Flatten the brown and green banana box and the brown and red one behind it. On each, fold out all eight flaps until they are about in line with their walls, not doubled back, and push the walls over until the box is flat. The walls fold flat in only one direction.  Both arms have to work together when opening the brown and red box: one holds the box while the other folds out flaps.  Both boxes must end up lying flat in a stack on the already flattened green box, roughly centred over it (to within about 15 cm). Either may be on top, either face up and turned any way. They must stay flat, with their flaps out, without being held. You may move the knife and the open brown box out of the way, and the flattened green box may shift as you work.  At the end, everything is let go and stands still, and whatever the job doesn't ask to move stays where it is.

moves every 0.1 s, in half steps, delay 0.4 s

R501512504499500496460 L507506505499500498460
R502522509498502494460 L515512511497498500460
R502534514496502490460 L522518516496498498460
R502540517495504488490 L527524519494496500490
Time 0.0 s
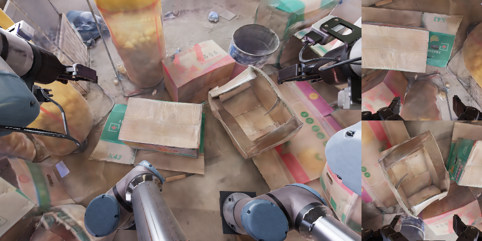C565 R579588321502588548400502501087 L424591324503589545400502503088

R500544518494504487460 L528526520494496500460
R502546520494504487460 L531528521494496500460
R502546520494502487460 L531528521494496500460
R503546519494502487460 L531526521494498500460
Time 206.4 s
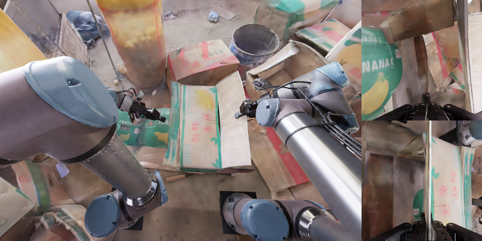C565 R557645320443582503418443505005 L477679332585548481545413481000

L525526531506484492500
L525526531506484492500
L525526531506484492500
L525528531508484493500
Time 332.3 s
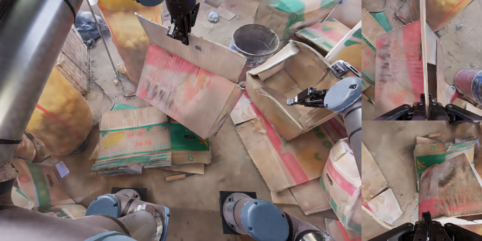C565 R596619322449579534417445505000 L502585357513597519559477578005

L459504475497536500496
L463504476497532500496
L463506473497536500496
L463506473497538503496
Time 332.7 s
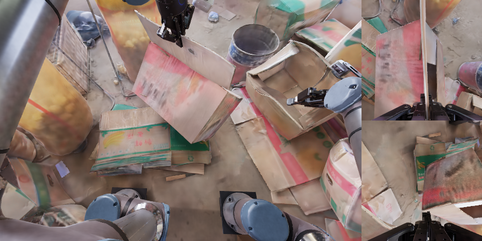C565 R596619322449579534417445505000 L497584355514598516569478569005

L462508472497540503496
R488498505493504501500 L465508472497540503496
R478496508486508502500 L468508472498538501496
R468494512479510503500 L470508475498536501496
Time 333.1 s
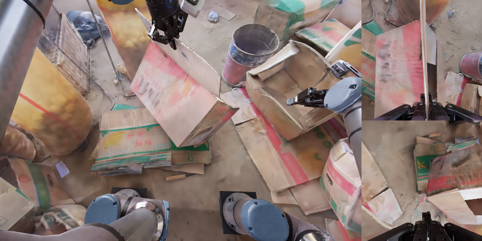C565 R596619322449579534417445505000 L493584352516598513579479558005

R461492516474512504500 L470508475498534501496
R468492512479510503500 L479508482498526501496
R467492513477510501500 L479508482497526500496
R464492513477510501500 L480508480497526500496
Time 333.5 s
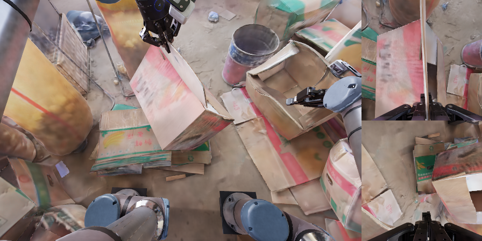C565 R595619322449580532417444508000 L489585348517598510587480544005

R461492516474510501500 L476508479497528500496
R458492516473510502500 L476508479498530501496
R467492513477508501500 L480508480498524501496
R468492512479508503500 L481508482498524501496
